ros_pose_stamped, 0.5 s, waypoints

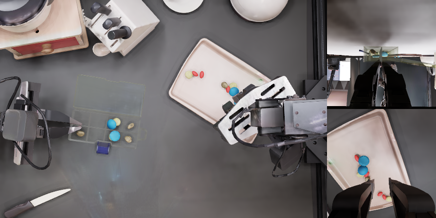R 33 -196 68, 6 5 -100, -58 81 0, 21. L -4 114 37, -9 -90 -44, 100 -10 0, 0. Camera -2 19 702, 4 -12 -99, -1 -99 12
right_pose: {position: {x: 0.0326, y: -0.1958, z: 0.0679}, orientation: {x: -0.307, y: 0.951, z: 0.013, w: 0.037}}
right_gripper: {position: 0.0208}
left_pose: {position: {x: -0.0043, y: 0.1137, z: 0.0366}, orientation: {x: 0.628, y: 0.569, z: -0.394, w: 0.356}}
left_gripper: {position: 0.0004}

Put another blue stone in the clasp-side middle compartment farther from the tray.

right_pose: {position: {x: 0.0389, y: -0.2270, z: 0.0560}, orientation: {x: -0.309, y: 0.951, z: -0.002, w: -0.003}}
right_gripper: {position: 0.0209}
left_pose: {position: {x: -0.0032, y: 0.1236, z: 0.0269}, orientation: {x: 0.633, y: 0.580, z: -0.381, w: 0.344}}
left_gripper: {position: 0.0000}
